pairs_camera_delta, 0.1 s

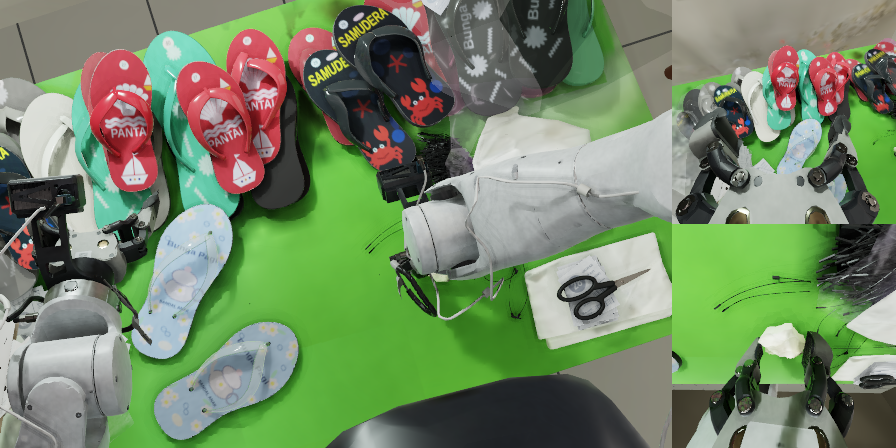R 131 51 1163, 0 16 99, 96 -28 5, 58. L -274 -25 961, -10 -70 70, 99 -12 2, 120. Camera 1181, 0 -15 -99

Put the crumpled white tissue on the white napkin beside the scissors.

R: position x=+11 y=+1 z=-20 rotation rx=+0.4 ry=+0.9 rz=+6.1 grip=-41
